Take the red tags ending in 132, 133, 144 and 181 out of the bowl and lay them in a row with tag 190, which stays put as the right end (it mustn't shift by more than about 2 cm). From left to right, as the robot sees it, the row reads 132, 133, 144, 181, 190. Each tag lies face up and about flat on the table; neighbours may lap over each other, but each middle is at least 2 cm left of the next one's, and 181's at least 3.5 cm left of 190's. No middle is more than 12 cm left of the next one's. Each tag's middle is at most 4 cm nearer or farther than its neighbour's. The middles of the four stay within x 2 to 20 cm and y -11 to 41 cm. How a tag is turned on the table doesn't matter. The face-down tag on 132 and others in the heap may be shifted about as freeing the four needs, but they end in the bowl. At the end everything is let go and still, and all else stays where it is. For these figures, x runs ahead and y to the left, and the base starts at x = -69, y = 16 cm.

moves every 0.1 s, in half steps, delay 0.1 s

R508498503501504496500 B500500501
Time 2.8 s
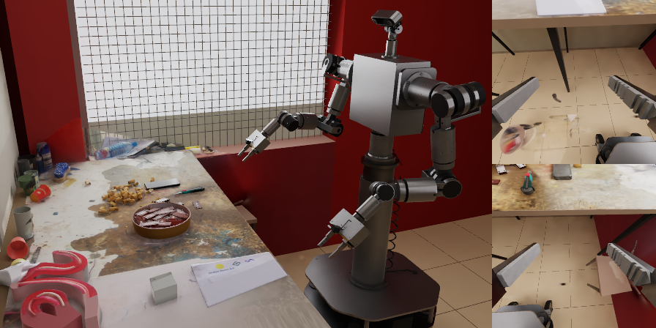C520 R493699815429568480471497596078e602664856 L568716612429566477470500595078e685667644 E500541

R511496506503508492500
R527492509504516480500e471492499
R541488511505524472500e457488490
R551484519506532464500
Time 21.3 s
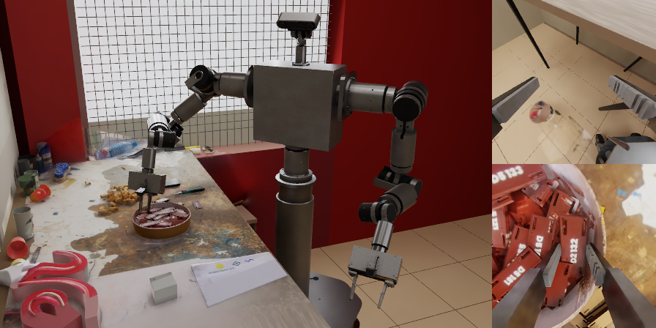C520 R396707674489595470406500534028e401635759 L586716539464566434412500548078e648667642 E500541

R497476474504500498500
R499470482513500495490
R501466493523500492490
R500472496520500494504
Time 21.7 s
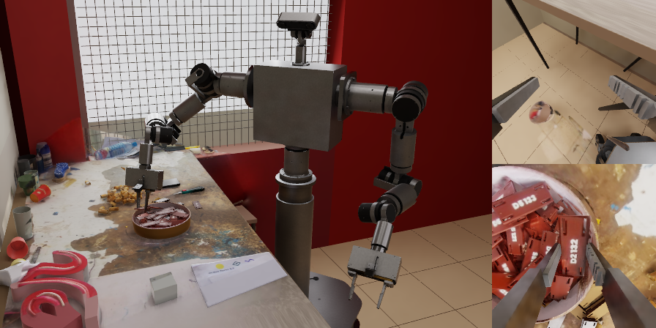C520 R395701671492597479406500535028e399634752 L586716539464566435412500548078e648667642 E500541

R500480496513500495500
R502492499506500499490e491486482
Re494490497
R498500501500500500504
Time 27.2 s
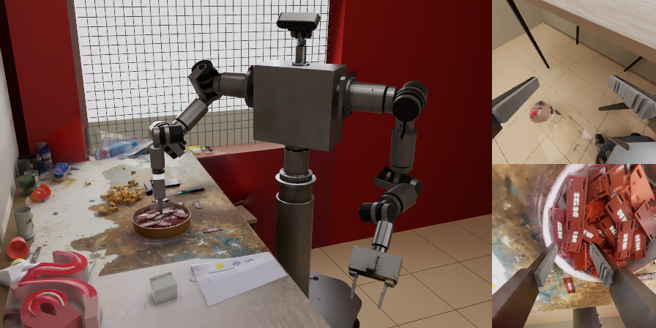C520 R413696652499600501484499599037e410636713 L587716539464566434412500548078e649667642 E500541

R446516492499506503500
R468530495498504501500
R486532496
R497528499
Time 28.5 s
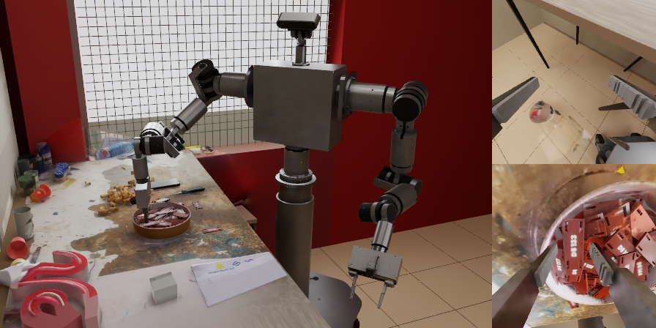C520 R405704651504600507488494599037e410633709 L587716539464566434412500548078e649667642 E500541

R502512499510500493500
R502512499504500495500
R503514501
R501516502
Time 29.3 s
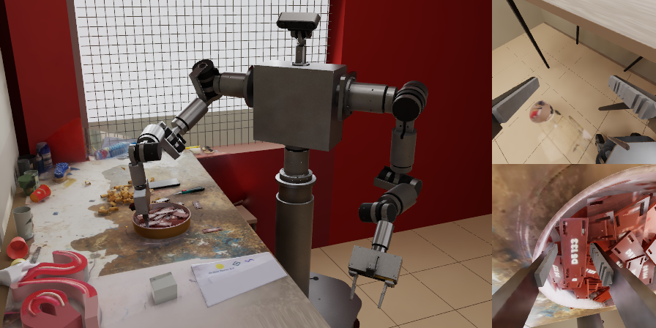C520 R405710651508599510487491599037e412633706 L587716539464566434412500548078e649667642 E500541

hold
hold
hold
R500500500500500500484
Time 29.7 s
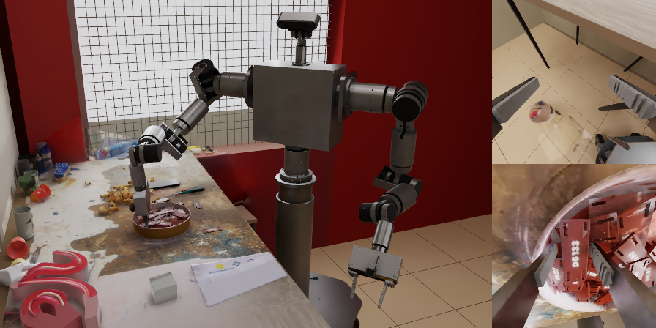C520 R405710651508599510487491599037e413634706 L587716539464566434412500548078e649667642 E500541

R500500500500500500484
R500500500500500500493
R500500500500500500493
R500500500500500500493
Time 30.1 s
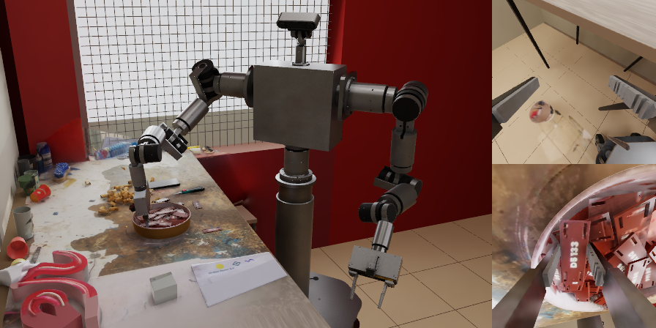C520 R405710651508599510487491599029e413634706 L587716539464566434412500548078e649667642 E500541

R499490503
R497480504
R499462503497500504490
R500448504494500506490
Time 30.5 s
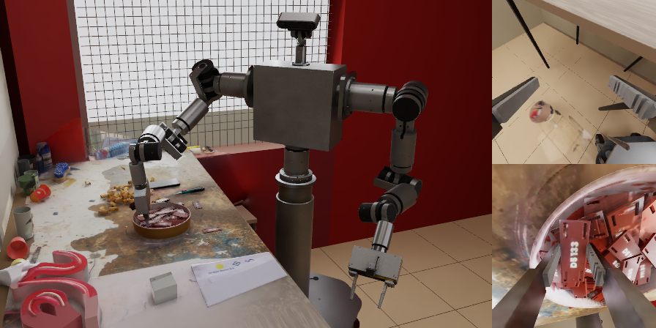C520 R406706652507599510487491599029e412634707 L587716539464566434412500548078e649667642 E500541

R501458506494500506490
R500472504494500506490
R499486503
R499496503
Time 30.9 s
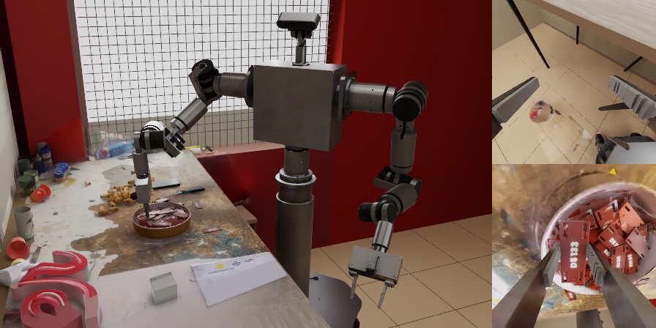C520 R406699652504600505487495599029e410634711 L587716539464566434412500548078e649667642 E500541

hold
hold
hold
R508502502
R519502506500498500490
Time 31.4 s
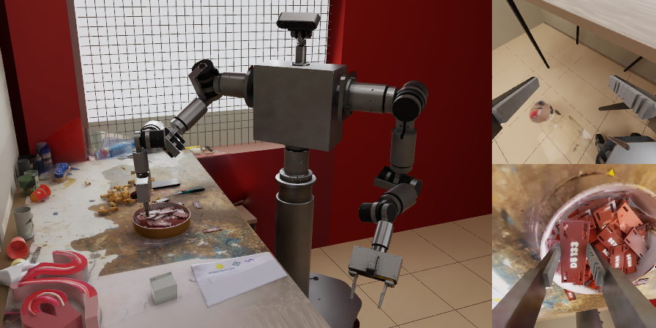C520 R406699653504600505487495599029e410635712 L587716539464566434412500548078e649667642 E500541

R544502515499494503490
R566502522497490504490
R590504533497486504490
R608504540497486504490
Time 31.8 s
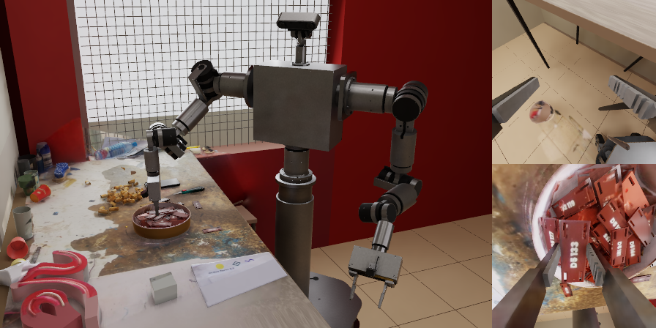C520 R419699657501600504481497598029e413640715 L587716539464566434412500548078e649667642 E500541

R617504542497484504490
R620504543496484505490
R616506540496484505490
R611508538496484505490e536522499
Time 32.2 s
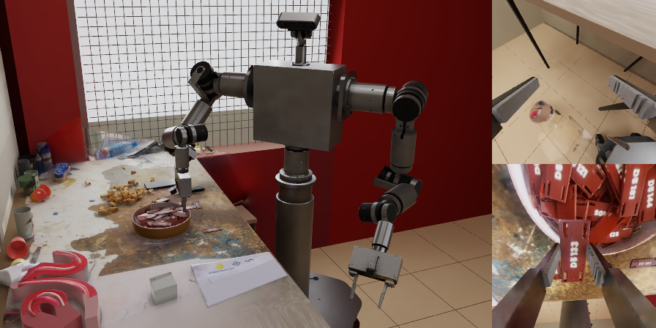C520 R444700666497600501470498595029e420648719 L587716539464566434412500548078e649667642 E500541

R587522531497488504490e524514503
R562536523499490503490
R534554513
R513568507
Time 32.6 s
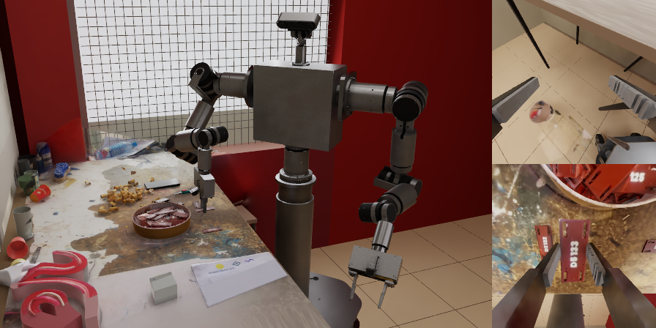C520 R459707671496600499464499593028e426652720 L587716539464566434412500548078e649667642 E500541

R500560504
R499548503
R500534500
R500524500
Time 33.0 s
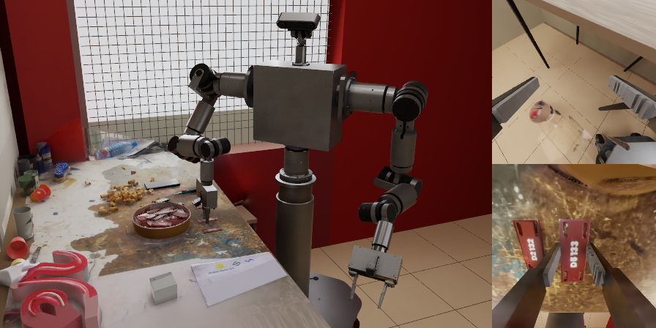C520 R459717671495600499464499593029e427654724 L587716539464566434412500548078e649667642 E500541

R500512500500498500514
R500504500498498501509
hold
hold
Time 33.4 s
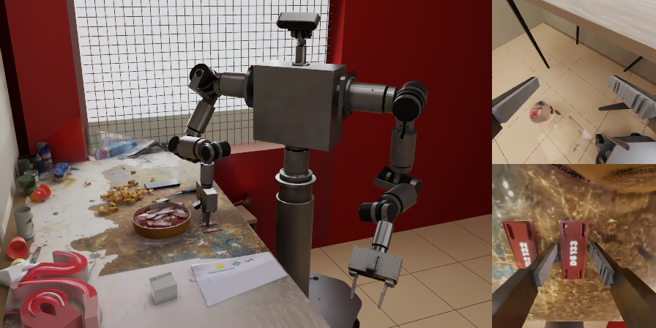C520 R459719671495600499463499593038e427654724 L587716539464566434412500548078e649667642 E500541

hold
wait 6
R500488500
R500476500
R500446500
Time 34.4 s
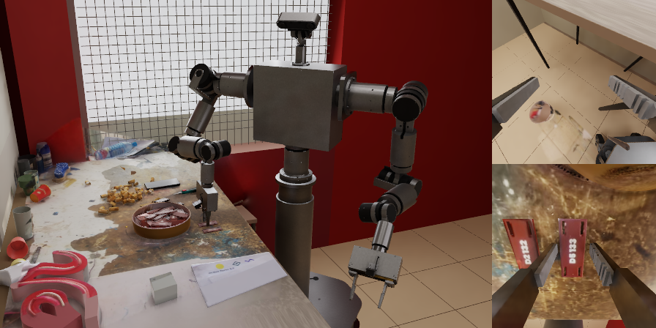C520 R459717672495600499463499593038e427653723 L587716539464566434412500548078e649667642 E500541

R499422498
R482416500
R467416502
R438442506501500497500
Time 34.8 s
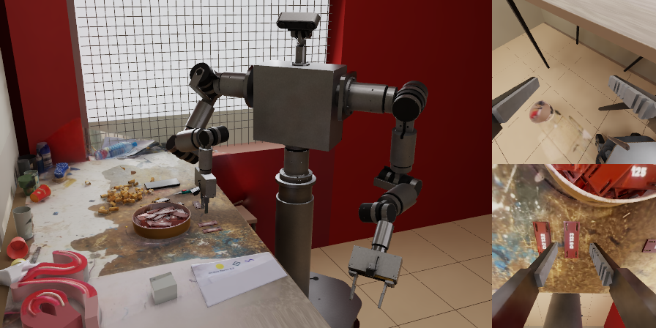C520 R456700672495600499463499593038e422650721 L587716539464566434412500548078e649667642 E500541

R414466512
R387486517e415456550
R370498519501500497500e414450564
R379500519
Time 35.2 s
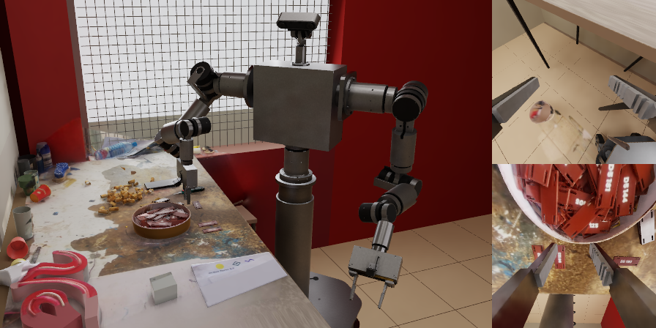C520 R433696675497600499461499592037e410644728 L587716539464566434412500548078e649667642 E500541

R396502517
R429516511502500499500
R455530508
R480532504
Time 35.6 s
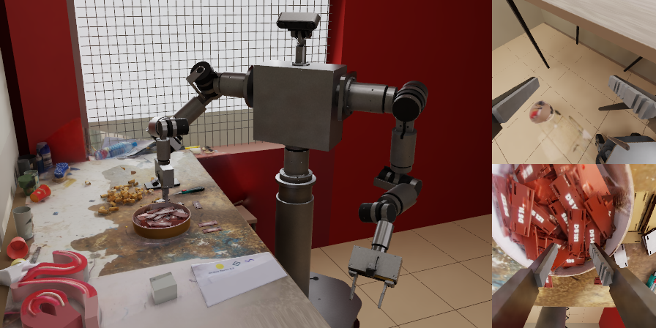C520 R417698677498600500462500592037e403639737 L587716539464566434412500548078e649667642 E500541

R495530503
R500518500
R500506500
hold
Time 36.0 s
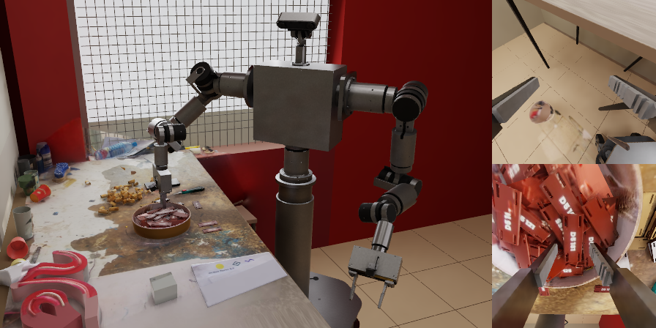C520 R416702677498600500462499593037e403639738 L587716539464566434412500548078e649667642 E500541

hold
R502506499
R504512500
R504516500500502500500
R504518498
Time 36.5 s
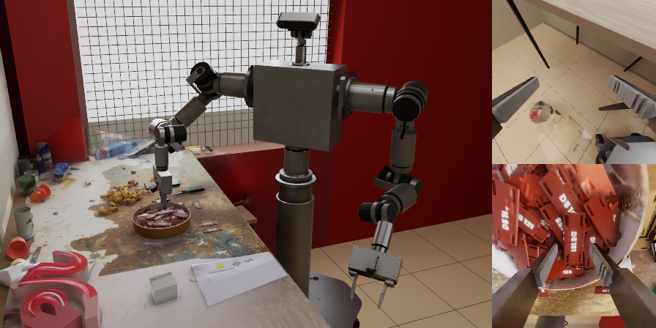C520 R416704677498600500462499593037e404640739 L587716539464566434412500548078e649667642 E500541

R502518499
R503516501
R501516502
R500516500
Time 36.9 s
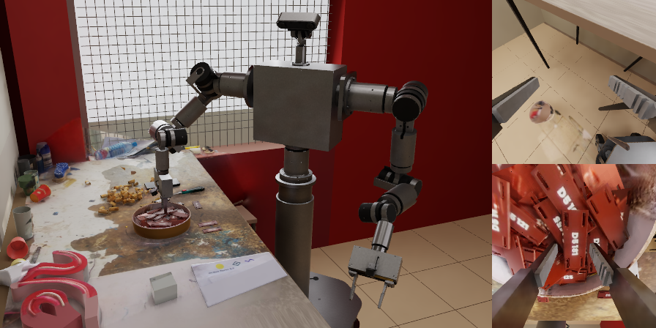C520 R417707677498600500463499593037e405641739 L587716539464566434412500548078e649667642 E500541

R500514500
R500512500
R500506500
hold
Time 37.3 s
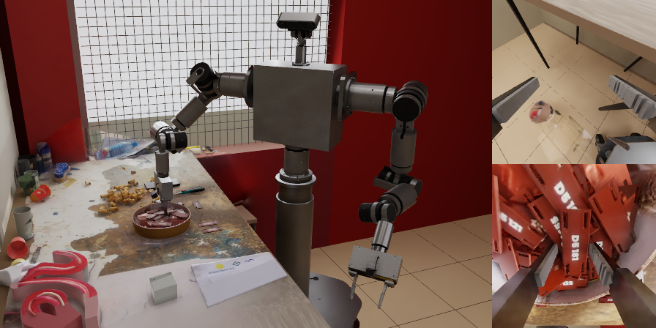C520 R417710677498600500463499593037e405641739 L587716539464566434412500548078e649667642 E500541

hold
hold
R500502500500500500484
R500502500500500500484
R500500500500500500493
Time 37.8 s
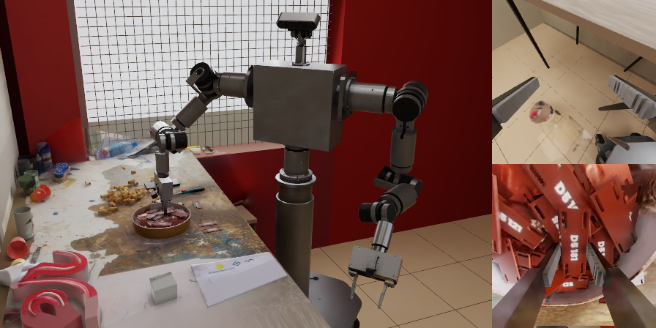C520 R417710677498600500463499593028e405641739 L587716539464566434412500548078e649667642 E500541

R500500500500500500493
R500500500500500500493
R499490498
R498480496
R497462495
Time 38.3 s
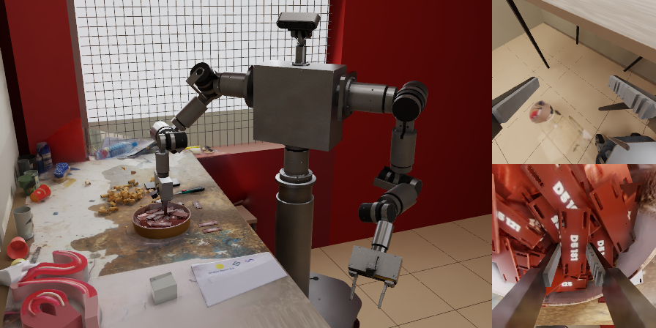C520 R417708677498600501463499593028e405641739 L587716539464566434412500548078e649667642 E500541

R496448493499502498490
R497456495
R498468496501500497504
R499484498
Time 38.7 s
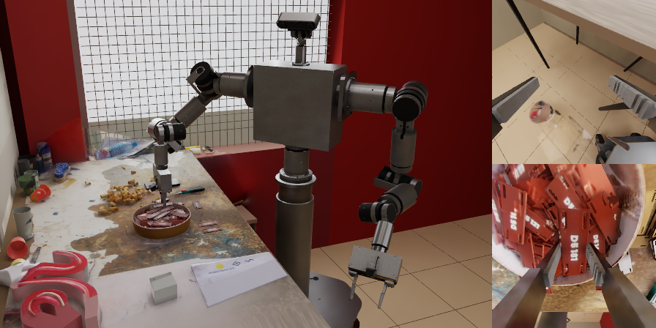C520 R417700676499600500463499593028e403639737 L587716539464566434412500548078e649667642 E500541

R499496498500500500490
hold
R500500500500500500504
R510500506
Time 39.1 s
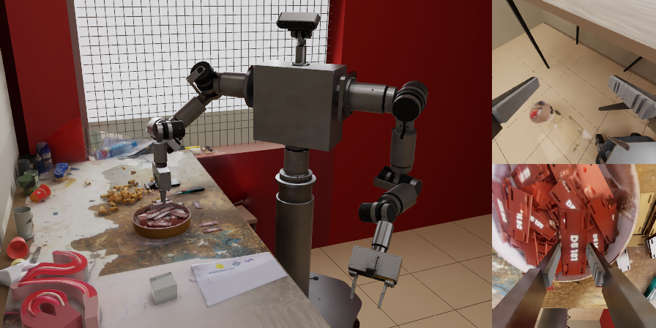C520 R416699676500600500463500593028e403639736 L587716539464566434412500548078e649667642 E500541

R518500513500500500490
R539502527
R557504535500502500504
R581504550
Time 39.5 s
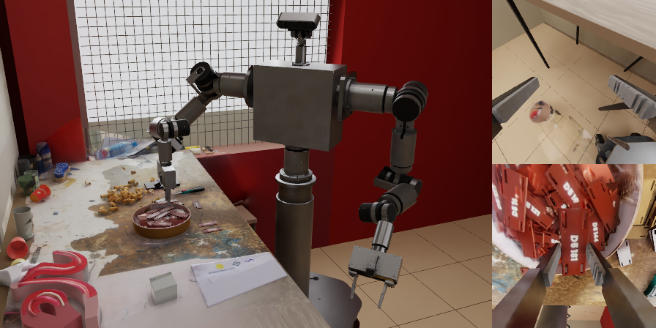C520 R424699680499600500464500593028e405641738 L587716539464566434412500548078e649667642 E500541

R596504562501500502490
R600508565501500502490
R598510561498502501504
R575524548
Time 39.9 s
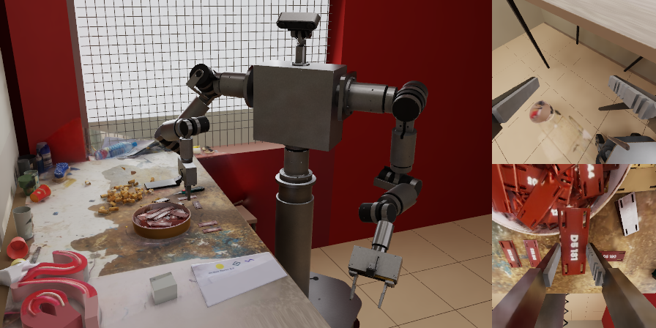C520 R444700692497600499464500593028e415649744 L587716539464566434412500548078e649667642 E500541

R563540541501504497490
R530556522
R512568509502500499504e499496537
R500558504e493494524
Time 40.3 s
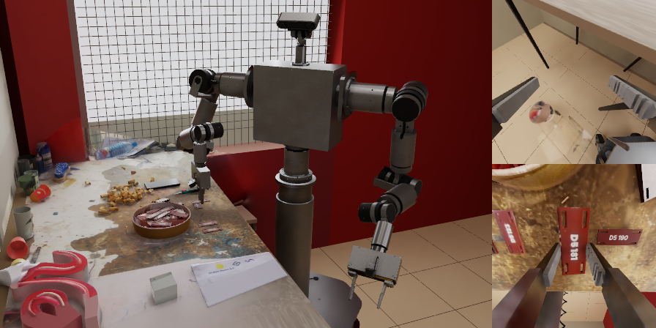C520 R452711698499600500466500594028e430659753 L586716539464566435412500548078e648667642 E500541

R496546502500500500490
R498532501
R501522502500500500504
R500512500500500500514
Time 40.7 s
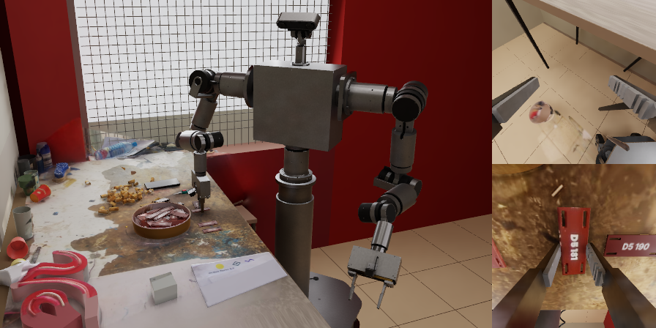C520 R452718699499600500466500594028e429658757 L586716539464566435412500548078e648667642 E500541

R500504500500500500509
hold
hold
hold
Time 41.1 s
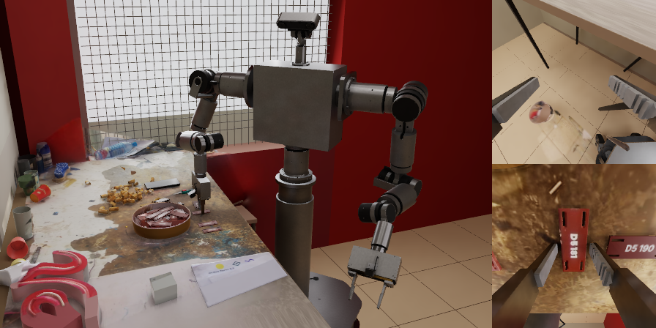C520 R452719699499600500466500594038e429658757 L586716539464566435412500548078e648667642 E500541

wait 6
R500490500
R500480500
R501456497
R500436496
R486426491
